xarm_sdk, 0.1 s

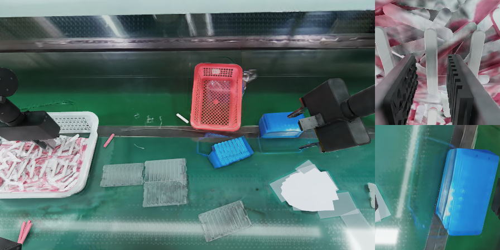R 524 -358 126, 21 27 -94, 93 22 28, 80. L 520 375 47, 0 0 -100, 7 -100 0, 20. Camera 229 -85 619, 53 4 -84, 2 -100 -4
right.set_servo_cartesian([523.9, -358.2, 125.7, 163.6, -12.1, 106.9])
right.set_gripper_position(850)
left.set_servo_cartesian([519.7, 375.0, 46.6, -179.8, -0.2, 3.8])
left.set_gripper_position(217)

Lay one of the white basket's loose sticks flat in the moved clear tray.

right.set_servo_cartesian([516.1, -352.9, 118.3, 164.8, -12.8, 107.0])
left.set_servo_cartesian([520.0, 376.8, 32.5, -179.8, 0.2, 4.3])
left.set_gripper_position(203)
